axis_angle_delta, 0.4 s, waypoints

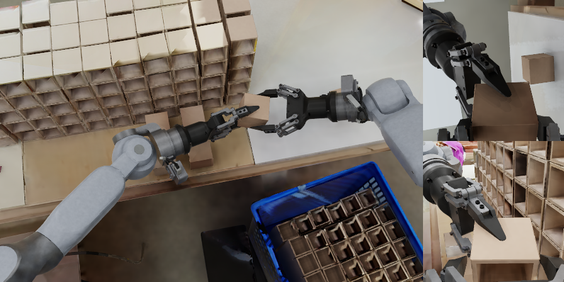R 621 -200 169, 25 90 -34, 96 -27 0, 79. L 617 -193 171, 26 -95 -16, 5 17 -98, 60. Camera 193 -21 1136, 36 -6 -93, -18 -98 0

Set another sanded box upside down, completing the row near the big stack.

right position: -0.6 -2.1 0.8; rotation: -0.71 0.33 0.62 0.1; gripper: 8.0
left position: 0.0 0.0 0.0; gripper: 4.4
